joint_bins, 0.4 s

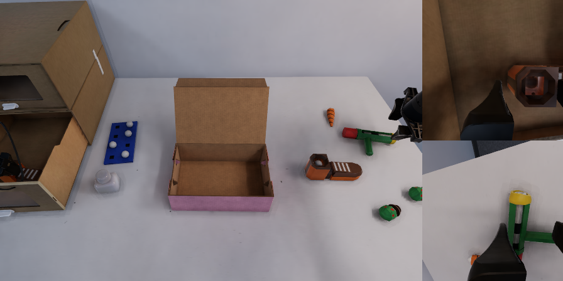R joints -24 124 -106 10 59 76, 478 -466 78, 29 -6 -96, -94 20 -29, 54. L joints 39 113 -85 -19 53 58, 366 550 69, 33 -2 -94, -10 -99 -1, 65. Camera 10 31 575, 65 1 -76, -1 -100 -1

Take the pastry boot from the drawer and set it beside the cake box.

128 128 128 128 128 128 139 128 128 128 128 128 128 169
